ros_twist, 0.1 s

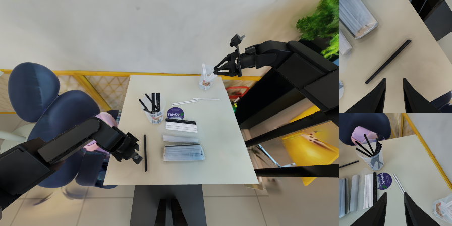R 630 -196 335, 20 77 -60, 97 -25 -1, 25. L 308 169 131, -11 -27 -96, -81 58 -7, 25. Base. Camera 219 25 654, 50 -2 -87, 0 -100 3

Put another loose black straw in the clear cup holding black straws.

right_twist: {linear: {x: -0.001, y: -0.005, z: -0.002}, angular: {x: 0.00, y: 0.00, z: 0.00}}
right_gripper: {position: 0.026}
left_twist: {linear: {x: -0.087, y: -0.020, z: -0.038}, angular: {x: 0.21, y: -0.01, z: -0.57}}
left_gripper: {position: 0.026}
cmd_vel: {linear: {x: 0.000, y: 0.000}, angular: {z: 0.00}}
